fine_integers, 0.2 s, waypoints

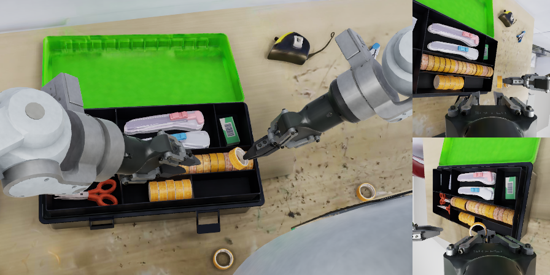R 297 -79 163, -2 65 -76, -1 -76 -65, 4. L 286 31 205, 4 -70 -71, 4 -71 70, 27. Camera 26 194 932, 37 -25 -90, -26 -95 16
29684,-7864,16320,-24399,52,266,393,28603,3141,20471,23612,694,269,2749

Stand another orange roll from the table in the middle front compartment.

29386,-3238,16548,-23552,-756,287,0,28698,3038,20168,23621,743,274,2820
